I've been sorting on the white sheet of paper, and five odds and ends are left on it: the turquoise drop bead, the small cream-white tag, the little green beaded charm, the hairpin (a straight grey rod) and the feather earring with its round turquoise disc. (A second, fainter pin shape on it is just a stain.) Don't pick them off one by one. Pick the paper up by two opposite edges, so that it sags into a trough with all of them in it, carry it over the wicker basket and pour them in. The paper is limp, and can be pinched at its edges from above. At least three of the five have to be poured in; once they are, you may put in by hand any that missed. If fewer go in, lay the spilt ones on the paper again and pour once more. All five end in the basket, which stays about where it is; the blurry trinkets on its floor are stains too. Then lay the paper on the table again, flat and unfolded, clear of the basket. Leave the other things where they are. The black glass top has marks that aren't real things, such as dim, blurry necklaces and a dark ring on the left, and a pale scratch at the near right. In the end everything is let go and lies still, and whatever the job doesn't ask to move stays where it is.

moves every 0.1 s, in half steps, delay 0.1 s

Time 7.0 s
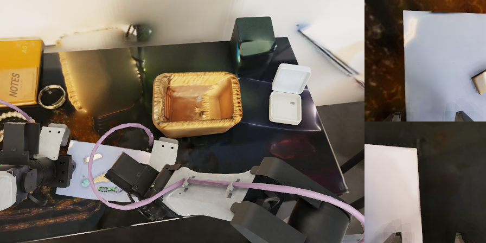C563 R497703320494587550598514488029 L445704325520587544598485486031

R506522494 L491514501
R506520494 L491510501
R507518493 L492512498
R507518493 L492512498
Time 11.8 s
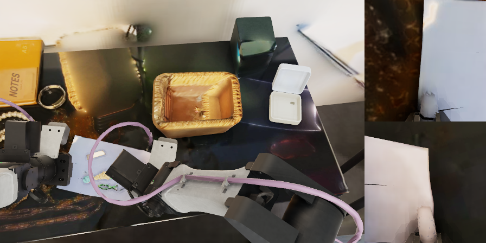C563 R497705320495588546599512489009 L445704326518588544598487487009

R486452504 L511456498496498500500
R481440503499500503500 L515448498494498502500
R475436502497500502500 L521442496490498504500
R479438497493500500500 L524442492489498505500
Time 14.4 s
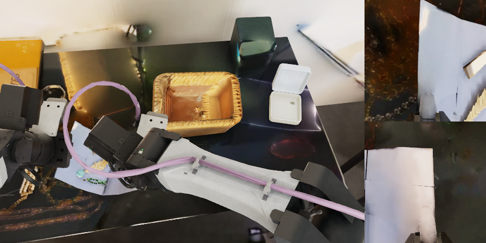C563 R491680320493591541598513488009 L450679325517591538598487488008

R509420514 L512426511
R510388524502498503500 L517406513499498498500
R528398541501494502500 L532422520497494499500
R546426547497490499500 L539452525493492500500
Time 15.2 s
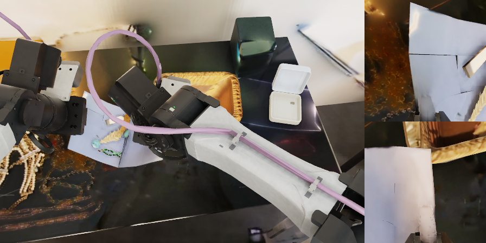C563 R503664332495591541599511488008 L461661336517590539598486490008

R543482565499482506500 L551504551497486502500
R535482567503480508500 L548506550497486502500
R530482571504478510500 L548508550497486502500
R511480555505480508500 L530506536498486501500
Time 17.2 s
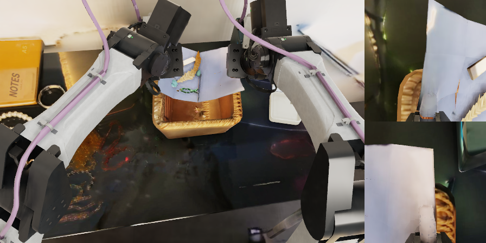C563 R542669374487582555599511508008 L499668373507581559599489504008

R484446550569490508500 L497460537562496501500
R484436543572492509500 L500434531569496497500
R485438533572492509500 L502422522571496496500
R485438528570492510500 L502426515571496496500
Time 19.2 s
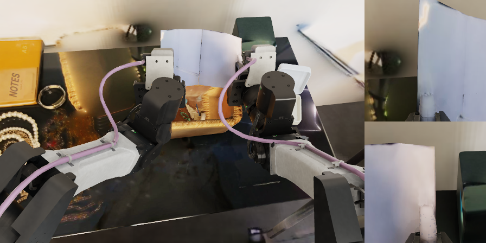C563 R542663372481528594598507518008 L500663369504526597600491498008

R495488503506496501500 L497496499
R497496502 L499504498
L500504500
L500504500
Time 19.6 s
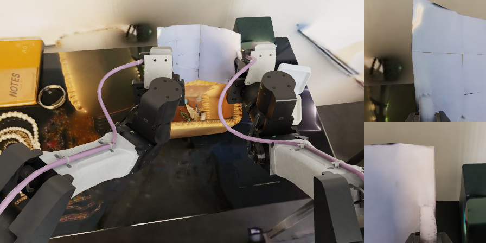C563 R541661373479525595598507519008 L500662369504524597600491498008

L500504500
hold
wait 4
R483496480487504499500 L481498481486504500500
R463490460476506499500 L462492465476506499500
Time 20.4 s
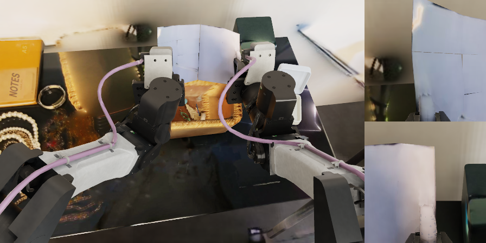C563 R541662372479526594598507520008 L499662369504525597600492498008

R447486439466508498500 L445488447466508498500
R448488433461514498500 L439488444462510496500
R476512451466516498500 L456510459466508498500
R484536449457520496500 L457536454461510501500
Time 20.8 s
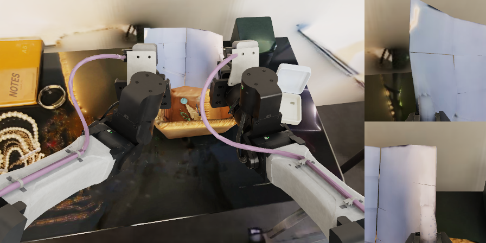C563 R528654364477534591597509522008 L491654362507535593599489496008

R480544439454520494500 L455548448454510503500
R483530447462518496500 L458542453461508501500
R476514439466516498500 L452524450464508499500
R478516436463520497500 L450522444461510498500
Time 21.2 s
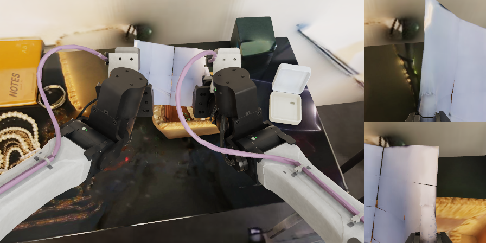C563 R522657356481550584598511516008 L484657355510549586599489494008

R483518442466520495500 L455526448464508499500
R475520438465518496500 L452528443461508498500
R479526433461520494500 L452532438458510501500
R475530431459520495500 L448534436456510502500
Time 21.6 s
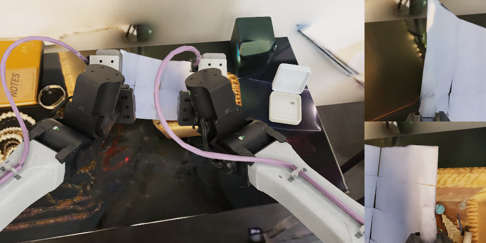C563 R515657349482560578598514512008 L477657349512560579599488494008

R470536427456520494500 L444532434456510502500
R474544424455522493500 L446530430456512502500
R472546421454522491500 L445528428455514500500
R490538443466518491500 L466518446467512500500
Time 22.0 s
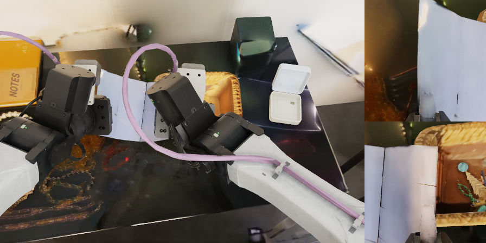C563 R504659337483575564598517505008 L466661339513576564599488494008

R493538443470518490500 L467518448470512498500
R487540438470518490500 L466518446473512498500
R474538436471516492500 L458518444473512498500
R471550435477516493500 L455534443476510499500
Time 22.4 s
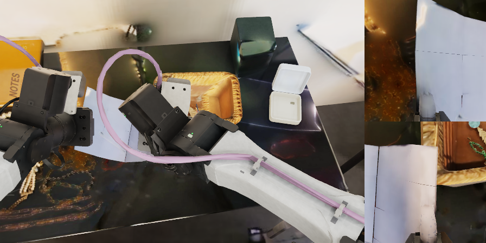C563 R497663329486583555599517499008 L458663333514583554599488493008

R479562440481516493500 L460554440478512499500
R487560449485516491500 L470560448480512498500
R496576460489514490500 L476566458486510497500
R505592466491514489500 L485570472493510497500
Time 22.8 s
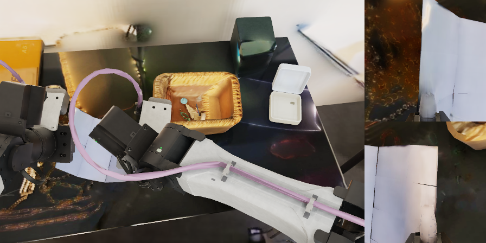C563 R491668322486586550598518496008 L452671326514587547599489491008

R509592473495512489500 L489570479495508496500
R505594482498510489500 L492572491500506496500
R506588491501510494500 L495566503504506495500
R511574498503510493500 L499558506504504495500
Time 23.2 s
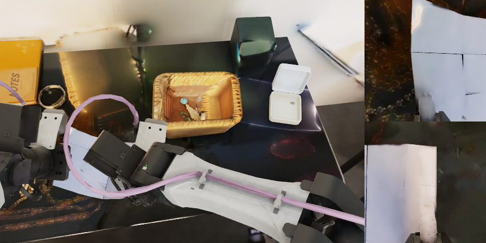C563 R490681317489588546598516493008 L449682321515589543599489489008

R517566501503508493500 L496554509501504494500
R518556503506506494500 L496546512501502494500
R524554501505506492500 L493544511
R526550500504506491500 L497540507
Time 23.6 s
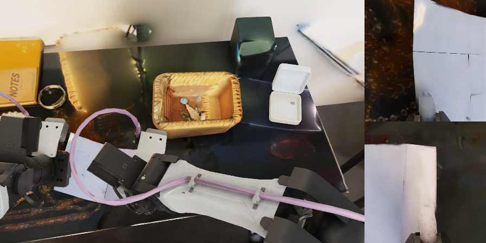C563 R490691316489588546598517491008 L447691321515588544599489488008

R523536502504506491500 L500528504
R524532501504506491500 L500524504
R527532502504506491500 L499524503497502495500
R531538500503506489500 L498528501497502495500
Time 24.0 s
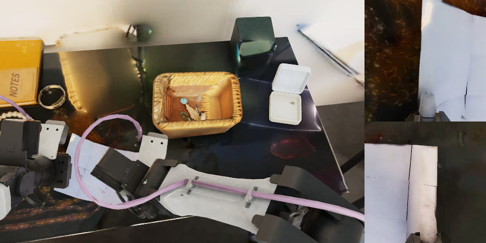C563 R490693317487587547598519491008 L446694322516587546599489487008

R532540499501504487500 L499532498495502496500
R531538500501504487500 L501530497495502496500
R531536500501504487500 L499530498494502494500
R529530498501504487500 L501524497496500493500
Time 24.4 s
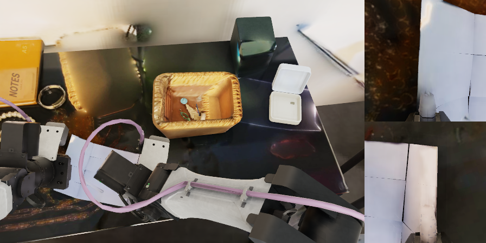C563 R491696316488587547598519491008 L445697322515588546599489487008

R527526497500504488500 L502518496496500493500
R524522497500504488500 L507514496496502493500
R524522497500504488500 L507512496494502494500
R524522497499504487500 L508512495494502494500
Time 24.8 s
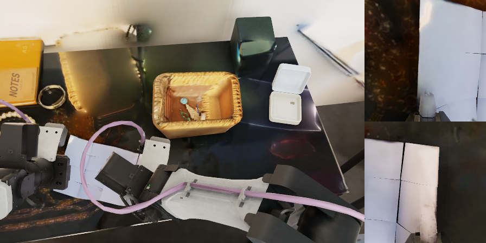C563 R491697317487587548598519491008 L445698323515587546599489487008

R527522497499504487500 L506512494494502494500
R527518497500504488500 L504510495494500494500
R521510496499502491500 L502506496
R515504498500502493500
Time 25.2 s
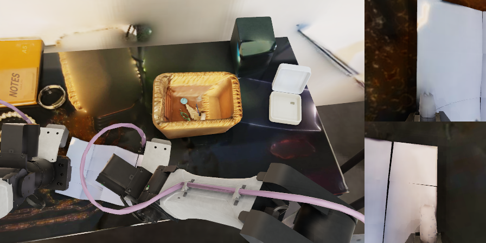C563 R493699316491588548598515490008 L446699322518588544598487487008

R509502499
R504500500
hold
hold
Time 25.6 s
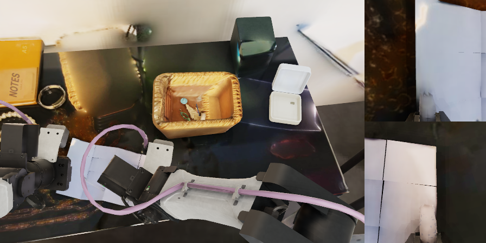C563 R494700316493588548599513490008 L446699322518588544598486487008

hold
hold
hold
R497498502
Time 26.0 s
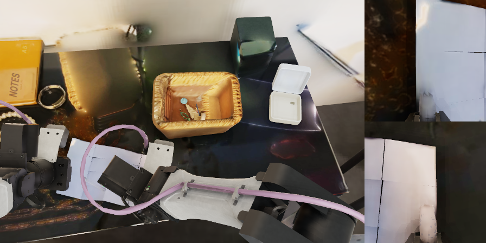C563 R495700316494588548599513490008 L446699322518588544598486487008

R497498502
R497498502
R497498502
R497498502
R497498502501500502521 L499500503501500502522
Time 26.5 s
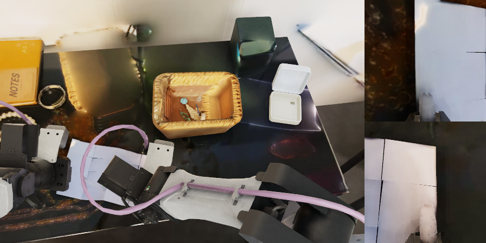C563 R495700316494588548599513490008 L446699322518588543598486487008

R497498502501500502521 L499500503501500502522
R496498500501500502513 L499498503501500502513
R497498502
R497498502
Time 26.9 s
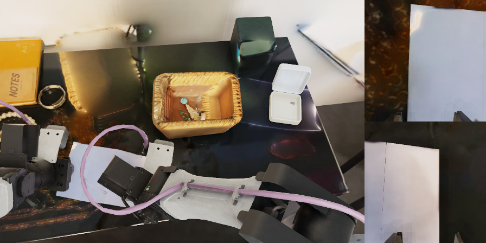C563 R495700316494588548599513489029 L446699321518588543598486487029

hold
R497478502 L499478503
R498458501 L499458503
R505424492 L493422497
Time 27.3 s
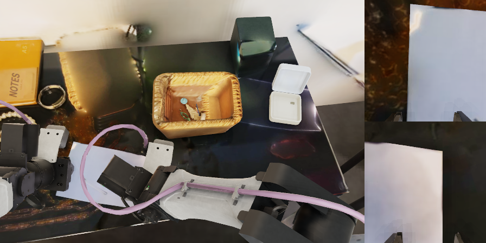C563 R494699316494588548599513490029 L446699322518589543598486487029

R515394483 L486394490
R537376460500500500512 L465384467500500500513
R554374440498500497512 L446388444496502500513
R570392423495500492515 L440406424490504499515
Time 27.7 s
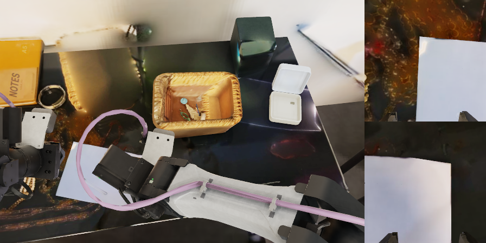C563 R494680314489586550598518490040 L440678323515586549599488490042

R576406419494502490509 L448416417487510499509
R564444443494502487505 L477452434488512496505
R549474465494502487500 L502480454490514495500
R535498485495504489500 L519504469491514494500
